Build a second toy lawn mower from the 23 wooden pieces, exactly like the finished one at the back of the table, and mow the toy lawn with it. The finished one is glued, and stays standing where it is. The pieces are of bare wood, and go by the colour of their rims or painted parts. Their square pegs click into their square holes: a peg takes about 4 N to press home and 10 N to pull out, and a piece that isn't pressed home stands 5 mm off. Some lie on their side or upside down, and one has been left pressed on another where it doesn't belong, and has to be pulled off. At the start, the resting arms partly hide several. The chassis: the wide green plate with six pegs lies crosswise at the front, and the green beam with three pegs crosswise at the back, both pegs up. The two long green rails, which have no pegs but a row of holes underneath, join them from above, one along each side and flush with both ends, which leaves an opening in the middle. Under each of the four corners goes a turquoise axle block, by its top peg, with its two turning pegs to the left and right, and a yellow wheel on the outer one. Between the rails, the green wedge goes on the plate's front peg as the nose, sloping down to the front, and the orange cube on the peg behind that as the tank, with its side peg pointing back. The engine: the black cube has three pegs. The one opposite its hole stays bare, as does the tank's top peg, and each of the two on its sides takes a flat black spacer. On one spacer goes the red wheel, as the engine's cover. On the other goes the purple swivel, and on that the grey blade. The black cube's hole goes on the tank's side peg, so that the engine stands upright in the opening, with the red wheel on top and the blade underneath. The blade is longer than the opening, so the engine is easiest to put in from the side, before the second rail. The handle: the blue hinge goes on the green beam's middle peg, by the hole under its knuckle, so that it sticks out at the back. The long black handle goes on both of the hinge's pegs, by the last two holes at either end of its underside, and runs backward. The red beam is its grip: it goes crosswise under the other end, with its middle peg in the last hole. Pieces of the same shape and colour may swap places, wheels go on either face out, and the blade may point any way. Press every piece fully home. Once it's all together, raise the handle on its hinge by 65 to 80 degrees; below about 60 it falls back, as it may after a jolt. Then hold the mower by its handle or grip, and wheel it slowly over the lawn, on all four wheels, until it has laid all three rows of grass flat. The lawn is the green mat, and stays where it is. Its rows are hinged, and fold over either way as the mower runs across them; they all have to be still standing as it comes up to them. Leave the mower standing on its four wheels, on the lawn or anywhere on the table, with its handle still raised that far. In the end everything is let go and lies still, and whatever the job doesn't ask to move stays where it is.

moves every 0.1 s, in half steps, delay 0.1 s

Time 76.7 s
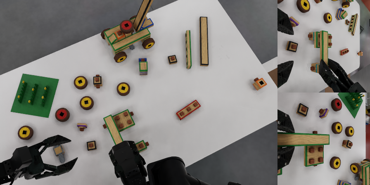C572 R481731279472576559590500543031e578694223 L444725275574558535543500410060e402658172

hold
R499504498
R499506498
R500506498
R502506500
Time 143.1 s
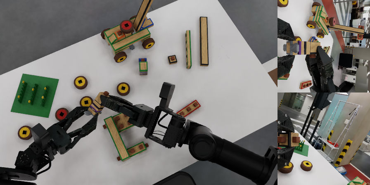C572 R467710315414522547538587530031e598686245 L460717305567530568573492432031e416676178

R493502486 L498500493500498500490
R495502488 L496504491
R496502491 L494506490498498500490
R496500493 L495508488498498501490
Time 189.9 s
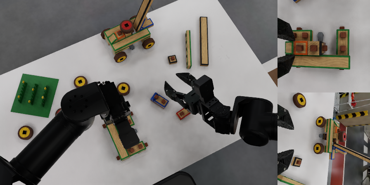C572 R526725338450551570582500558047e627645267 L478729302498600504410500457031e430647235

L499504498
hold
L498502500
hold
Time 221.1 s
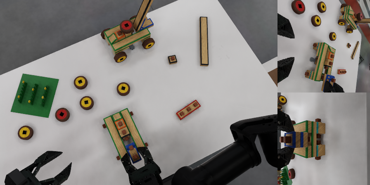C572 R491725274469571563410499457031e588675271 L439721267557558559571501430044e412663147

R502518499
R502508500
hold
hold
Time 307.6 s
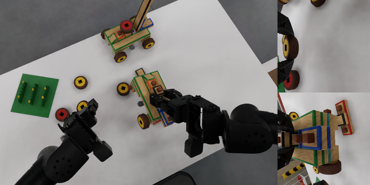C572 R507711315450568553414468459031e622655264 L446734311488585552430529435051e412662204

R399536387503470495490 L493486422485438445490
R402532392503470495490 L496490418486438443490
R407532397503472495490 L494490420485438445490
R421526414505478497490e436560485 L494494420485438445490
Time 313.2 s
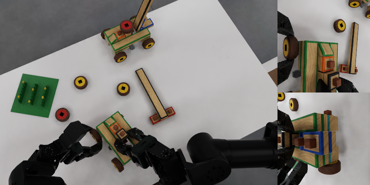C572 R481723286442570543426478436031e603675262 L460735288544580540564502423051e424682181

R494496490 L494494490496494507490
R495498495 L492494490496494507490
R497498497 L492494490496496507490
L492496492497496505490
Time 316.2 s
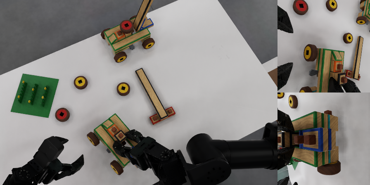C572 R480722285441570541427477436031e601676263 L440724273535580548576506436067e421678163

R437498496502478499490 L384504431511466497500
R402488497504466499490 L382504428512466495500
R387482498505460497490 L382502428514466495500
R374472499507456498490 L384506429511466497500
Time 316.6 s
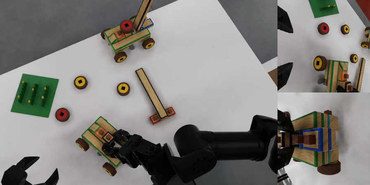C572 R465723283436571529442479421031e589675269 L418723261525574563588509454067e429677144

R366468499507454498490 L391506433509468496500e545492444
R364472498507454498490 L409504444507474496500e531492460
R364478500507454498490 L418504450507480498500
R376500499509456498490 L456504472504490499500
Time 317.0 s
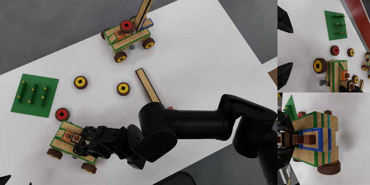C572 R439719281431572508471483406031e565669279 L400723250515569571595509471067e436676135

R387518498509458496490 L483506485
R435548498505472495490
R469562500505486497490
R496548501500494498490
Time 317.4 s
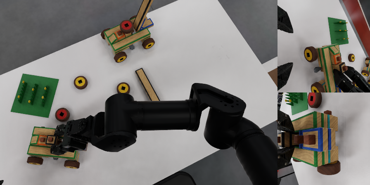C572 R424727281431573497491487401031e549661282 L398724249514568571596509472067e437676134

R500518498
hold
hold
hold
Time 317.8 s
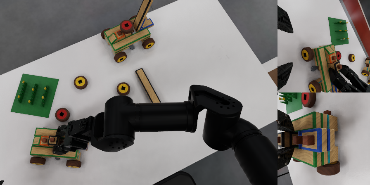C572 R424729281431573496492487401031e548662282 L398724248514568571596509472067e438676134

R500500498500500500517
R500500498500500500517
R500500498500500500515
R502500500500500498508
R508494500
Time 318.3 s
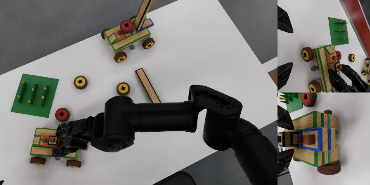C572 R424729281431573496492487401046e549662282 L398724248514568571596509472067e438676134

R514486502
R528470503
R540458506
R527470507e530484520
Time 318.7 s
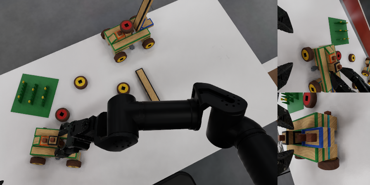C572 R429724280432573495492487401047e551661284 L398724248514568571596509472067e438676134

R511490507e514488512
R503502505
hold
hold
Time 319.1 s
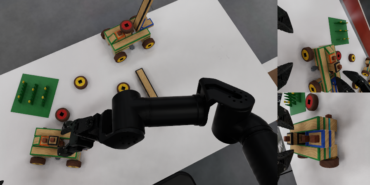C572 R430722281432573496492487401047e555660285 L398724248514568571596509472067e435675134

hold
R528492528499520498521 L516480519490518508480
R553484553498540493521 L530460537481536518480
R577486569496558491517 L538446559476554529484
R585492578495570488507 L548454562472562530493
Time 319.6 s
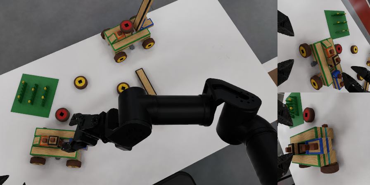C572 R439720291436576513466488407066e560663284 L403719254521578559586513451049e423669141

R596506583493578488500 L549462566469570533500
R599514588493582488500 L546472563469568533500
R560516546494548492500 L524482541479544524500
R558524546494548492500 L531488549477548525500
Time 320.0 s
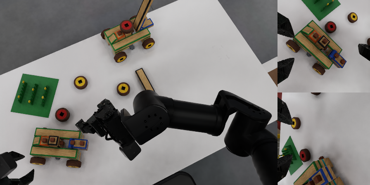C572 R456721307456581538425490434067e566671278 L412713264524592532556514418047e404657163

R584532575495570488500 L538492559469562531500
R597552581493578488500 L551496573469570533500
R590558577493576488500 L548504572471568532500
R575558563494560490500e482508489 L540516562475556527500e519472635
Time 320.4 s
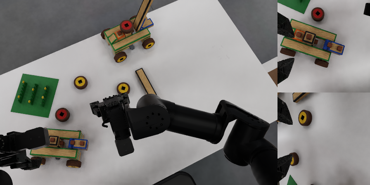C572 R474729324487585551402496481067e565675273 L421714275510599501511500401047e403656189

R559554550496546493500e485498500 L533522556478546523500e523462618
R536532528498522493500 L510512532488526515500
R510510509499506498500 L503502513497508505500
L492498500
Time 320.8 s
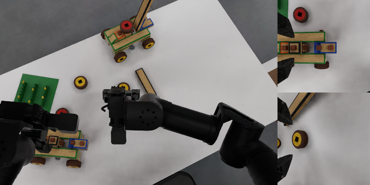C572 R482736331500586550400500501067e563676272 L426717282500600490491490401047e406653205

L496498499
hold
hold
hold
hold
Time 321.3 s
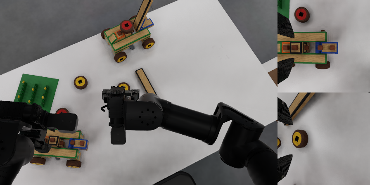C572 R482736331500586550400500501067e563676272 L425717282500600490491490401047e406653205

hold
R502518507 L499520498
R505538514498500500500 L499538498
R507548520 L498554491
R504548526 L500558492e498496500
R503534521 L502544492e495488503
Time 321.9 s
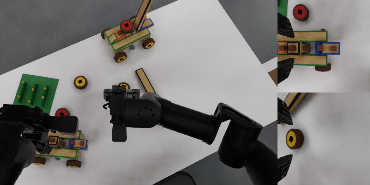C572 R482744335499587549400499501067e562676272 L426726282501600491491491401047e407654204

R503522513 L493526494
R500512506e499490512 L496514499
R501508504e501490513 L500510500
R504502507502500499460 L502506500500500500460
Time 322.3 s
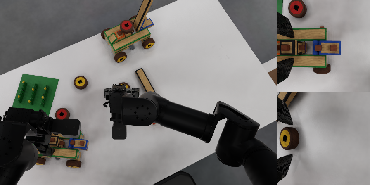C572 R482747336500587549400499501067e560675273 L425729281500600490491490401047e406653205

R503500503500500500460 L502504500500500500460e497492503
R502500500500500500460 L502504500500500500461e497490503
R502500500500500500460 L502502500500500500470
R502500500500500498460 L502502500500500500470
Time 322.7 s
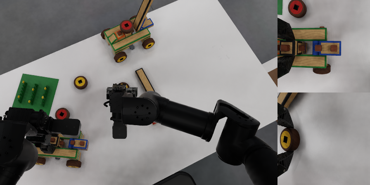C572 R482747336500587549400499501051e561674274 L425729281500600490492490401031e406652205

R502500500500500498460 L502502500500500500470
hold
hold
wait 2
R499468496493502504490 L504470499502504500490
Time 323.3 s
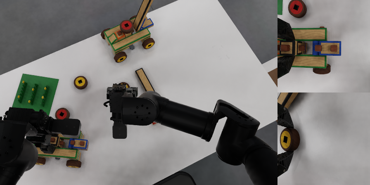C572 R483747336500587549400500501051e561674274 L425729281499600490492490401031e405651204

R500434492487504509490 L506438500506508500490
R500418467469512523490 L525432498517524496490
R502426435450518533490 L544444499529536493490
R510442414438522540490 L567474488533546492490e470478441
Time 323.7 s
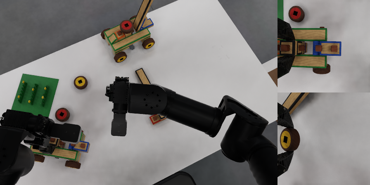C572 R482734327491596528401488509051e567674275 L430719280501600501476502403031e402648199

R515456403436522541490e569516483 L575492482533548492490e476484440
R519468395434524539490e573520471 L571502479531546493490
R517474393434524539490 L566504484529544493490
R504482389437522537490 L556502483524538494490
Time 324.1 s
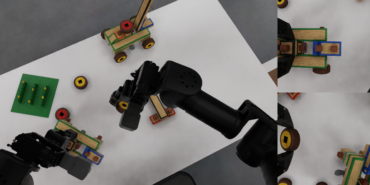C572 R484726306463592485411470535051e578678270 L445719278511597523447525419031e398646188

R495490389439522536490 L549496486522532493490
R476504407456516526490e525526451 L525494492511516497490
R464520425472510513490e505518466 L507496496
R476514457488502505490 L500496502
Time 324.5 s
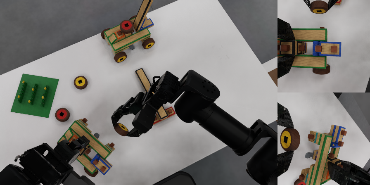C572 R479726288444575464422468554051e584683260 L450720276516594529437533430031e397646184

R491506479 L500496502
L500496502
L500496502
L500496502
L500496502
hold
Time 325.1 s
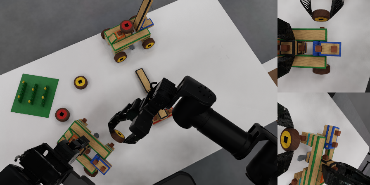C572 R478727285444574463422469555051e583684259 L451719276517594530437533430031e397646184

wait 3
R499502498490506491490
R498504493480510482490
R492502490478512480490
R490502491479512478490
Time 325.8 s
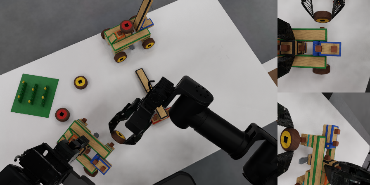C572 R479728284449575458424483563051e581684260 L451719276517594530437533430031e397646184

R492502490479512478490e478486529
R492502492479512478490e482480537
R495506495489506487490
R491504494
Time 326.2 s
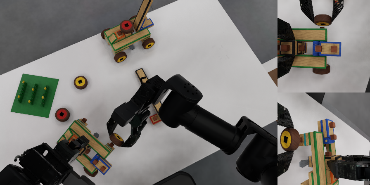C572 R478729282455575451428502569051e577682264 L451719276517594530437533430031e397646184

R493502494
R497502497e504494509
Re504494509
hold
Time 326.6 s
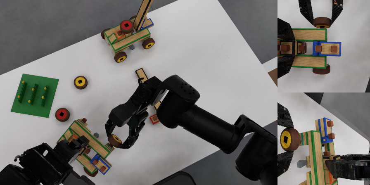C572 R477729281455575451428502569051e576682265 L451719276517594530437533430031e397646184

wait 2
R500502500
R500502500500498498490
R499502498
R495502497
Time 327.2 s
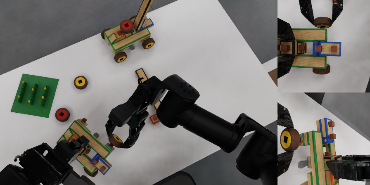C572 R477730281456575451427502569051e577681266 L451719276517594530437533430031e397646184

R495502495e509490515
R495502495e511488515
R499504496500500502490
R496504493
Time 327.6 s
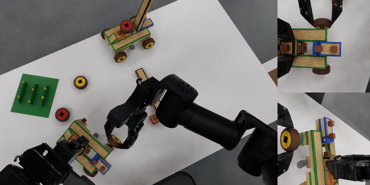C572 R476730281456575451427502569051e577680267 L450719276516594530437533430031e397645184

R496504491497502503490
R495504488495504505490
R493506486494504507490
R494506484494502507490
